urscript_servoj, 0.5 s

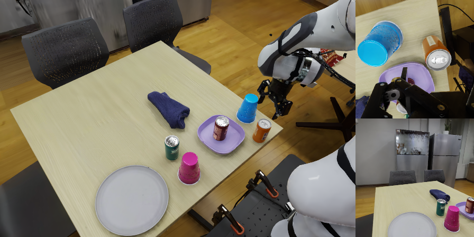R joints -50 12 6 -140 12 147 -130, 351 -313 155, 5 14 -99, -96 27 0, 87. Camera 79 390 907, 48 -42 -77, -66 -75 0
servoj([-0.8725, 0.2127, 0.0992, -2.4358, 0.2083, 2.5739, -2.2713])
rq_move(2)

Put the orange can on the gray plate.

servoj([-0.7941, 0.1481, 0.0468, -2.5772, -0.0205, 2.7285, -2.0649])
rq_move(1)
